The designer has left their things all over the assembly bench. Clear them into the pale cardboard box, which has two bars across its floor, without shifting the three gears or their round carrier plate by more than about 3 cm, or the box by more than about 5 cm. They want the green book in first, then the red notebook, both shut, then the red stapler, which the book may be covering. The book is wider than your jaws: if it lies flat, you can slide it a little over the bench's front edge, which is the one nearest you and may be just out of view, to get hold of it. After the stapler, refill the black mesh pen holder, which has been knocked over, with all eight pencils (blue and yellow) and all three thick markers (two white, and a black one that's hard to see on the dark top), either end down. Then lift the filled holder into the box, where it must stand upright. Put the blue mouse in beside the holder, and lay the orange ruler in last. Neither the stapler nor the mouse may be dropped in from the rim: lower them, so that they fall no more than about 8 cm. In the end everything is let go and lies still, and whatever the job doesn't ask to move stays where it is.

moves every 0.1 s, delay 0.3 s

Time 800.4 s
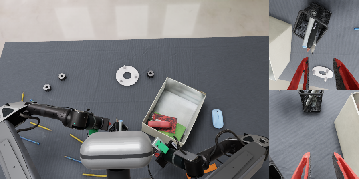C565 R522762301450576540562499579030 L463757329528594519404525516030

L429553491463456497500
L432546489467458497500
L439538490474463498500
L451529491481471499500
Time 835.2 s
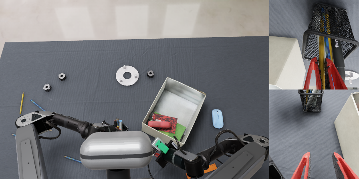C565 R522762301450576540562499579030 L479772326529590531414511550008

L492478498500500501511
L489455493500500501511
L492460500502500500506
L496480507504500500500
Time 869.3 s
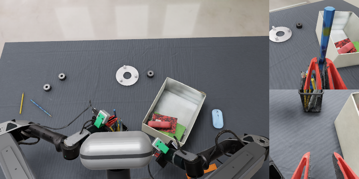C565 R522762301450576540562499579030 L478740330563545563574488434006

L499519497
L498515498
L498515499
L498515499
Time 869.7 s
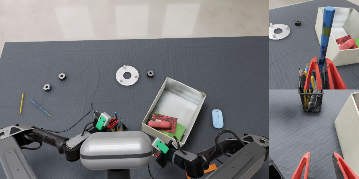C565 R522762301450576540562499579030 L479745329564545563574488434006

L498518498
L498519498
L497519498
L497519498
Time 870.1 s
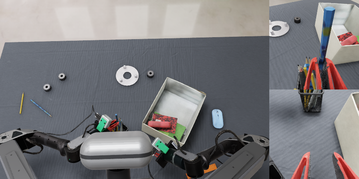C565 R522762301450576540562499579030 L479750329564545563574488434006

L497519498
L498515498
L498515498
L498516498
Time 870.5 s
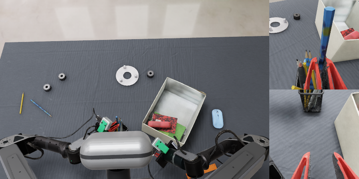C565 R522762301450576540562499579030 L479756328564545563574487434006

L498518498
L497519498
L498518498
L497519498
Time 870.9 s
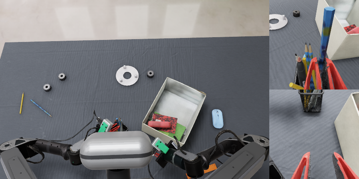C565 R522762301450576540562499579030 L479761328564545563574487434006

L497519498
L496515499
L496511499
L498508499
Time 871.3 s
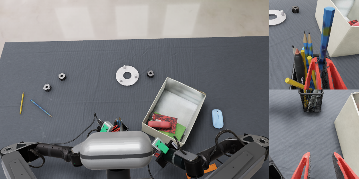C565 R522762301450576540562499579030 L480767327564544562574487434006

L498506500500500501517
L498503500500500501517
L499501500500500501512
hold
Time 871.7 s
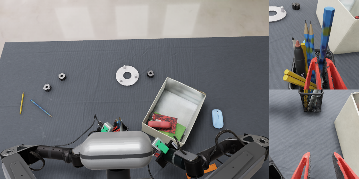C565 R522762301450576540562499579030 L479771327564545563574487434007

hold
hold
hold
hold
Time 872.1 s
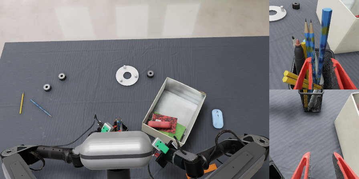C565 R522762301450576540562499579030 L479771327563545563574488434021

hold
L489481490500500500510
L479461481500500500510
L483468487501500499506
L490486499
L496499502
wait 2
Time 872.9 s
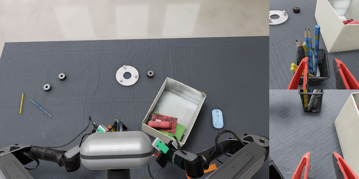C565 R522762301450576540562499579030 L474762322564545562574488434030

hold
L494491502499499505500
L489482505497499509500
L489471508498499510500
L489467511500499510500
L497476507502501505500
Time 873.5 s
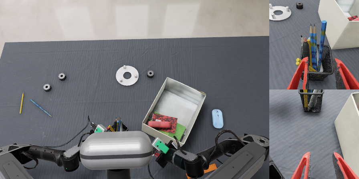C565 R522762301450576540562499579030 L471762322560551562576489436030

L502485505503502501500
L503496500
L503498499
L502498499
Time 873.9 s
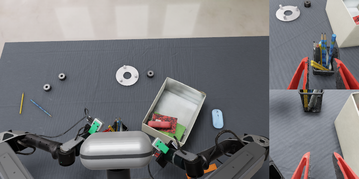C565 R522762301450576540562499579030 L467753325553558562578496438030

L502499499
L502499498
L502500499
hold
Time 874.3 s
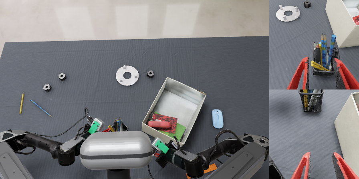C565 R522762301450576540562499579030 L467753325553558562578496437030

hold
hold
L498503502
L495509508499499503500
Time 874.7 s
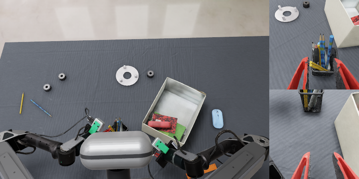C565 R522762301450576540562499579030 L467753324553558561577496437030

L487520517497497506500
L479530526495496509500
L469537534494494511500
L458542540492492512500
L448546543491491512500
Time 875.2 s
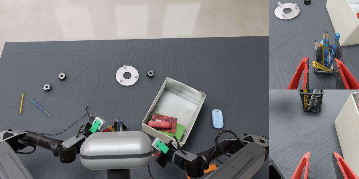C565 R522762301450576540562499579030 L466757327551562560577497437030

L437547545490489511500
L425546545489487509500
L415543544489485507500
L405538542490483505500
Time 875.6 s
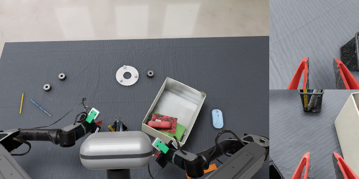C565 R522762301450576540562499579030 L452774341537575554582501442030

L398532539492482503500
L393524535495480502500
L389517530497479501500
L388510523499480501500
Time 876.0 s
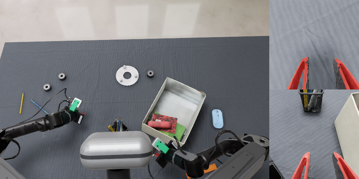C565 R522762301450576540562499579030 L422790356524585547590499456030

L388503518502479501500
L392497512504480501500
L399493507504482501500
L409490502505484501500
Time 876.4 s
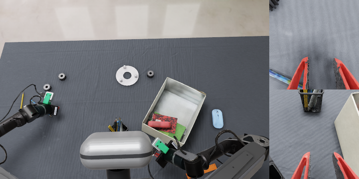C565 R522762301450576540562499579030 L383796366513587548598497479030

L424489499505486502500
L442490497504489502500
L463493496502494502500
L481496497501497501500
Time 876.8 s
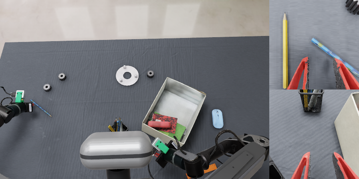C565 R522762301450576540562499579030 L349794368501583555600498500030

L491497499
L495498499
L495498499
L495498499
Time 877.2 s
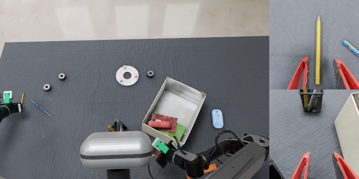C565 R522762301450576540562499579030 L338792367496582557600500507030

L495498499
L495499499
L496499499
hold
hold
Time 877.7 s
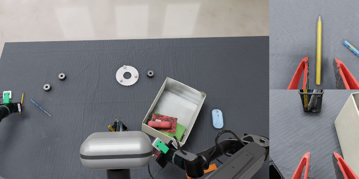C565 R522762301450576540562499579030 L337792367496582557600500508030

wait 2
L501506500
L501512499
L502517498
L504520497
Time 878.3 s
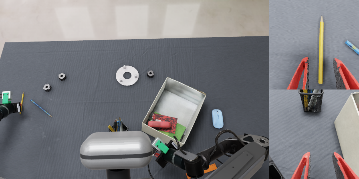C565 R522762301450576540562499579030 L336791367495582557600500508030

L507516498
L507516500
L506517501
L506518500
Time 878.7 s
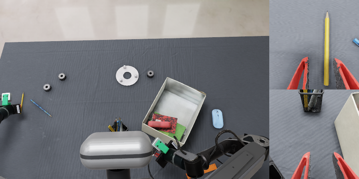C565 R522762301450576540562499579030 L335795366494581558600501509030

L507515500
L506511500
L506507501500501500469
L506505501500501500469
